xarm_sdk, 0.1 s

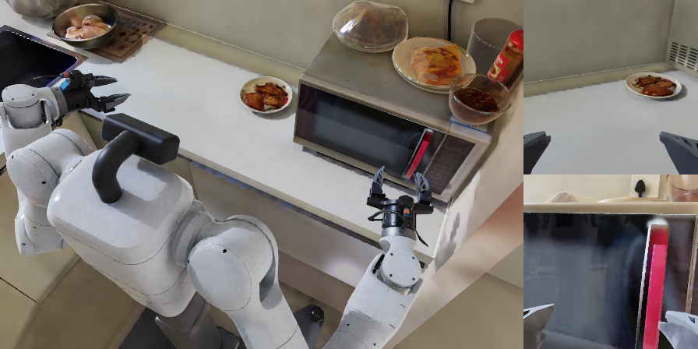R 454 -397 174, 95 29 13, 29 -96 4, 79. L 357 411 191, 89 -35 -28, -37 -93 -1, 79. Camera -205 -362 951, 52 28 -81, 47 -88 0
right.set_servo_cartesian([453.7, -397.2, 174.3, 18.3, -82.4, 178.5])
right.set_gripper_position(850)
left.set_servo_cartesian([357.0, 411.5, 191.1, -177.4, -73.5, -24.2])
left.set_gripper_position(850)

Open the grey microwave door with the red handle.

right.set_servo_cartesian([477.0, -411.1, 147.6, 3.3, -82.2, 188.4])
